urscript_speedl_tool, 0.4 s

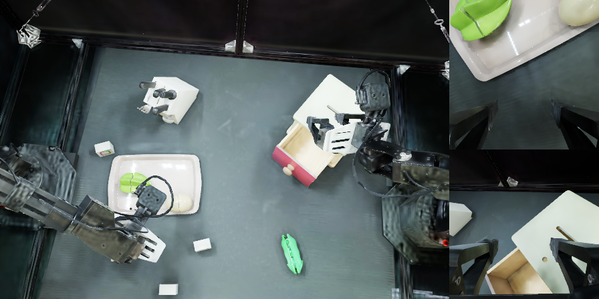R 222 738 310, -36 63 69, 93 30 21, 63. L -211 871 78, -15 97 21, 86 23 -45, 63. Camera 911, 1 95 31, 100 -1 0

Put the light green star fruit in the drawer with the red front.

speedl(in_tool([0.072, 0.055, -0.058, -0.11, 0.04, 0.10]), a=5) # right
rq_move(0) # right
speedl(in_tool([0.023, -0.032, -0.082, -0.12, 0.10, 0.26]), a=5) # left
rq_move(0) # left
